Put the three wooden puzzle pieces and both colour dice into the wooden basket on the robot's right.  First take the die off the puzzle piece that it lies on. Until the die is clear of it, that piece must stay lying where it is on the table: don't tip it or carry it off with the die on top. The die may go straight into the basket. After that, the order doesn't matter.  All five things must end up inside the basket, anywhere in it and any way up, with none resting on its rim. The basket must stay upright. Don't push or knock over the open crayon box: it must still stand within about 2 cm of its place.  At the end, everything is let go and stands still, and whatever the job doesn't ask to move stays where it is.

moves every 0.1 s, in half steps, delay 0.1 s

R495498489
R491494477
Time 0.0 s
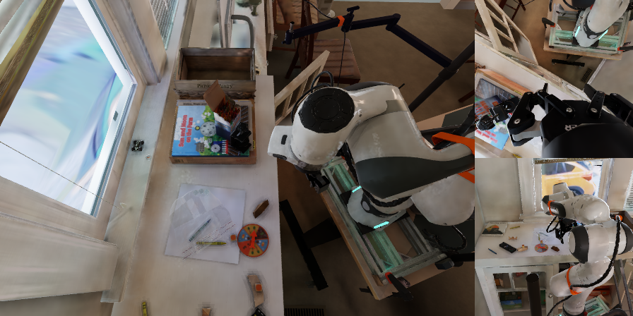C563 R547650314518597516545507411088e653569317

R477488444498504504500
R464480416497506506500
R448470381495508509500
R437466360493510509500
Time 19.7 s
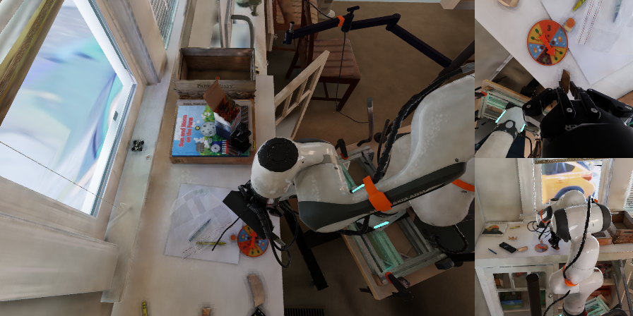C563 R520676299500600500427500569024e631565307

R558356614496480502490
R565364629498478502490
R565382643498474502490
R562396652500472502490
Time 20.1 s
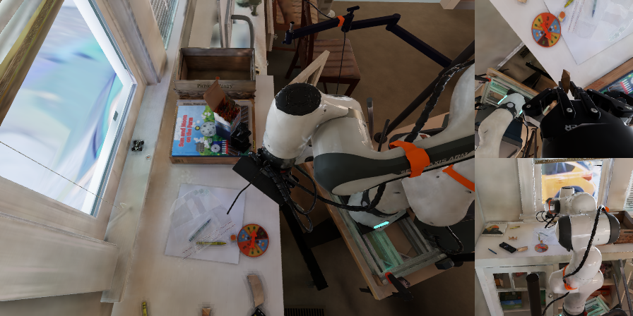C563 R526656315498600497422501563024e644566309

R551414659500470502490
R540426667500468500490
R522440673500468500490
R509448676500468500490
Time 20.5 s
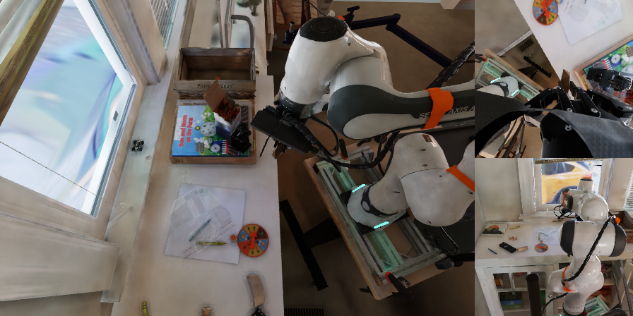C563 R532645338495600494415499552024e650568311

R493458680500468498490
R479466682502466496490
R463476684502466496490
R453482683501466494490
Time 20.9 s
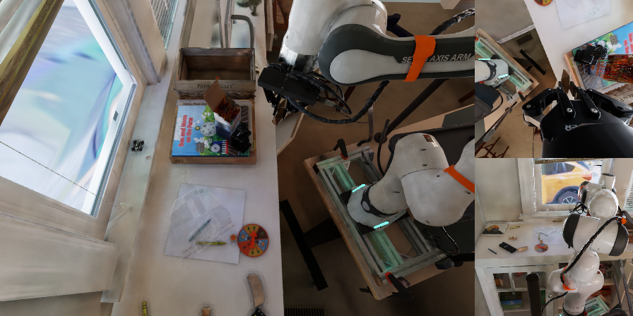C563 R531640359492599492409496541024e645567314

R438490678499468494490
R428494674499468494490
R417502669499468494490
R411510668499468494490
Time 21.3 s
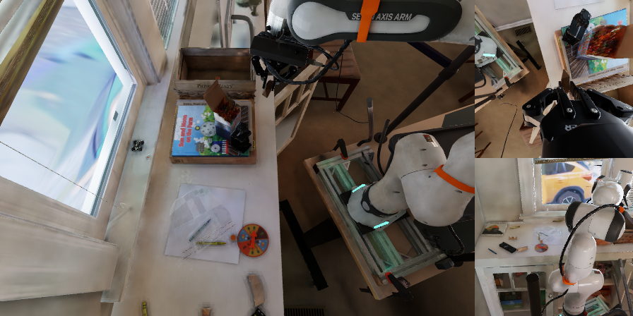C563 R523638384490599490404493528024e626565319

R402522664501468494490
R398534663503470494490
R393554651503472494490
R390570640503472494490
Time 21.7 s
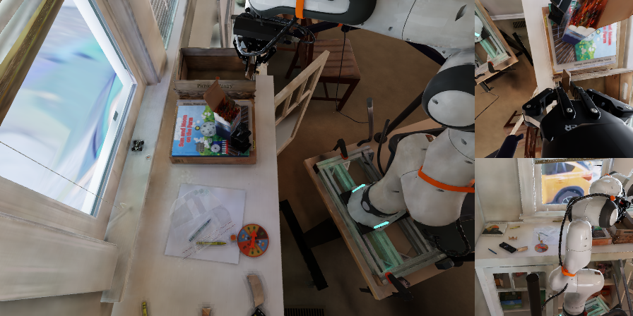C563 R507642407488598487402490516024e596573327

R388592612501474494490
R389608585501476494490
R401618552501482492490
R413618528501486494490
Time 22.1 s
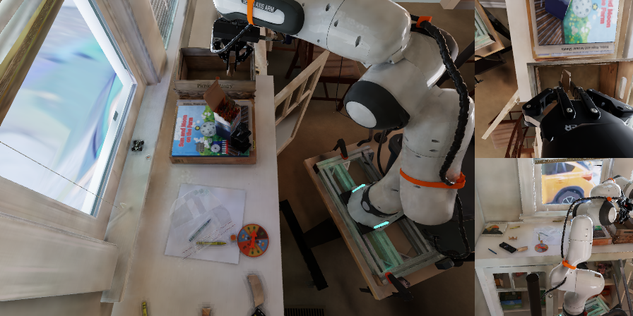C563 R493656419489598486401490508024e578586336

R433604512501490494490
R448590506504492498490
R467570508504494500490
R481558506
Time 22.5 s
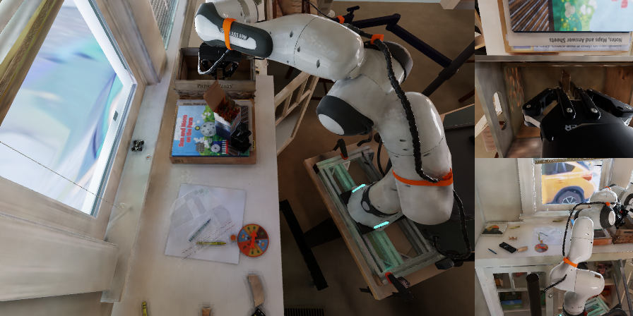C563 R481675418493599486400493504024e569598340

R491538507
R496526504
R500514504
R504506504
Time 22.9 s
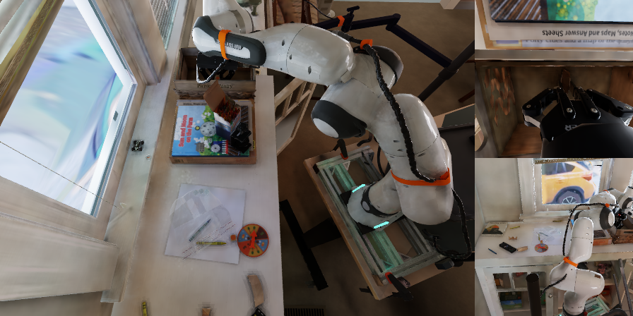C563 R480680419493599486400493504024e567601341

R504502504
R506502503
R506502503
R506502503
R506502503
R504500502
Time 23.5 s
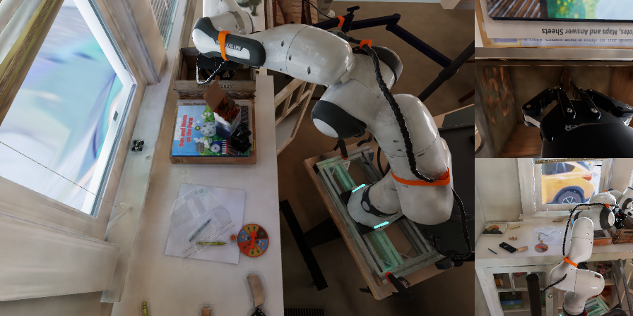C563 R480681419492599487400493504024e567601341

R504498502
R504498502
R504496502
R504496502
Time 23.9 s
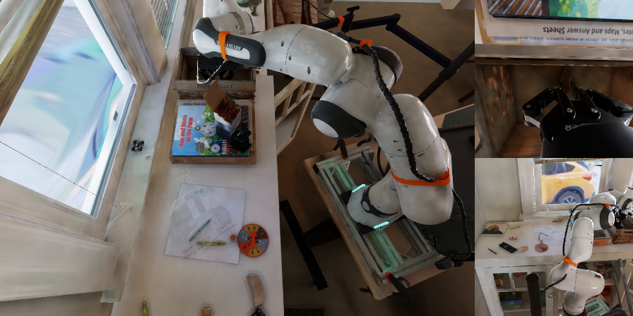C563 R480681419492599487400493503024e567601341

R504496502
R504496500
R504498500
hold
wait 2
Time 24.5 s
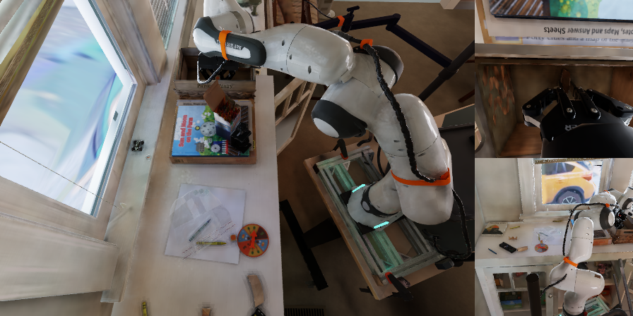C563 R480681419492599487400493503024e567601341

hold
hold
hold
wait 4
R498498500500502500514
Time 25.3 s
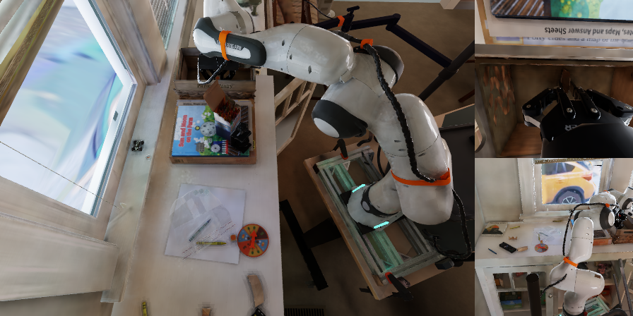C563 R480681419493599487400493502024e567600341

R498498500500502500511
R500498500500502500511
hold
R502488502
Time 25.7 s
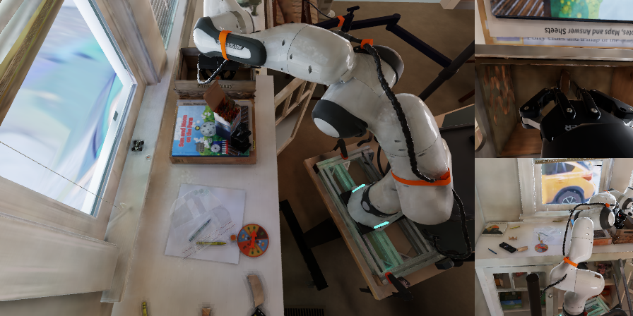C563 R480680419493599487400493502034e567600341

R502474504
R514438502
R526404499
R547368484
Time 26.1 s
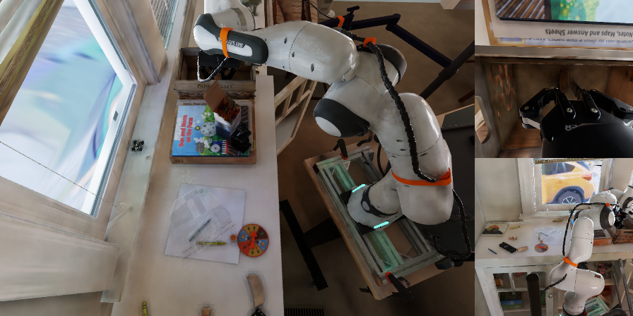C563 R481675420492599488400492502034e569597340

R561346473
R575342451
R583350432498502496500
R588370405500500496510
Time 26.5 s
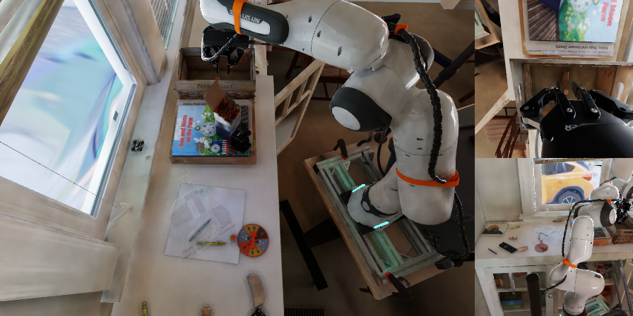C563 R490651416491599489400492501034e578587336

R591388387499500494510
R589408365498498496508
R589420351498498496500
R584436339
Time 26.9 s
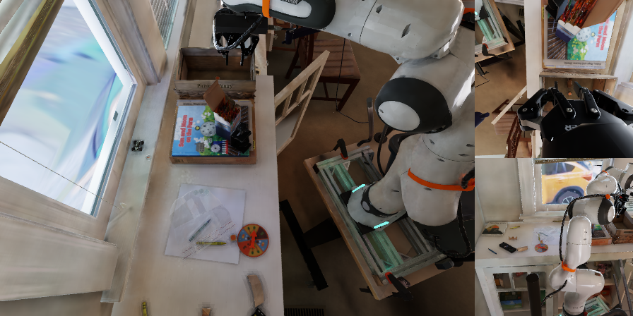C563 R499635403494599491400494498044e590576327

R577448332498500498500
R564466323500498500500
R551478321
R535492321502498502500
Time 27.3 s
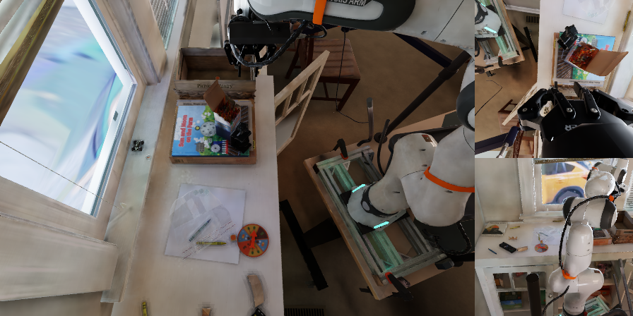C563 R509626375497600492400496495044e613566319

R524504326
R512516331502500502500
R503526337504500500500
R494536344
